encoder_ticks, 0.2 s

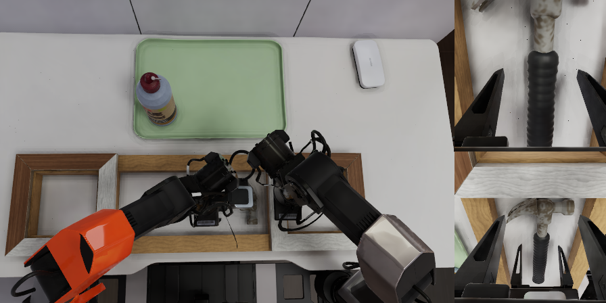R joints 40 105 -92 74 0 130, 216 -153 112, -1 1 -100, -100 1 1, 66. L joints -56 118 -85 37 -9 33, 209 -26 36, 0 -35 -94, -100 -1 0, 68. Camera 146 1 873, 21 -6 -98, -2 -100 6
2500,3247,1000,2890,2048,3523,66,1409,3385,1083,2470,1946,2423,68

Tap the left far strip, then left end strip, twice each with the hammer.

2500,3247,1000,2890,2048,3523,66,1407,3401,1108,2436,1945,2423,63
